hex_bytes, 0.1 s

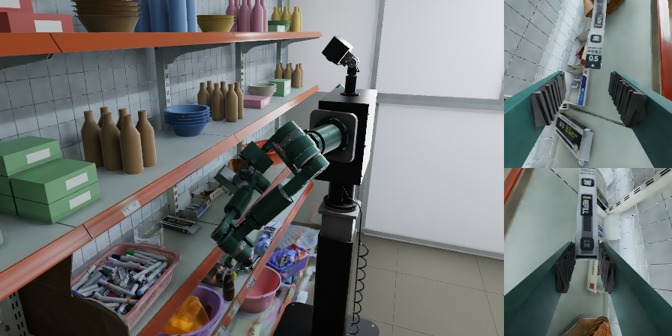R -62 652 1675, -68 59 -43, -71 -67 21, 26. L -111 630 1464, -32 55 77, 78 62 -11, 46. Camera 779, 0 34 94, 100 0 0

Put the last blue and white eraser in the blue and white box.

7C88067DF7E48167FDFFF7C97E27E08177EC7D36BA
